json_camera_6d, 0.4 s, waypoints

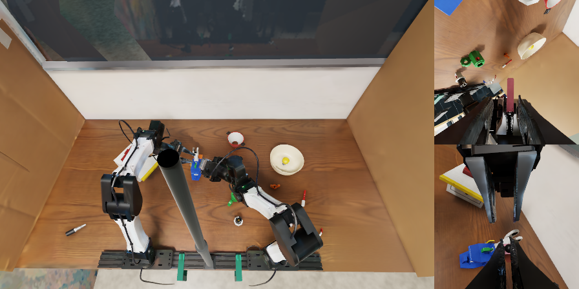R -55 74 911, -76 -33 56, 35 -94 -7, 9. L -111 57 929, 85 29 44, 36 -93 -7, 25. Camera 1017, -1 -55 -83
{"right": {"position": [-0.055, 0.074, 0.911], "rotation": [-0.545, -0.136, -0.828, 0.345, -0.936, -0.073], "gripper": 0.009}, "left": {"position": [-0.111, 0.057, 0.929], "rotation": [-0.391, -0.221, 0.893, 0.361, -0.930, -0.072], "gripper": 0.025}}

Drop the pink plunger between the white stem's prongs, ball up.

{"right": {"position": [-0.055, 0.074, 0.911], "rotation": [-0.546, -0.137, -0.827, 0.344, -0.936, -0.072], "gripper": 0.000}, "left": {"position": [-0.112, 0.052, 0.926], "rotation": [-0.387, -0.225, 0.894, 0.353, -0.932, -0.082], "gripper": 0.026}}
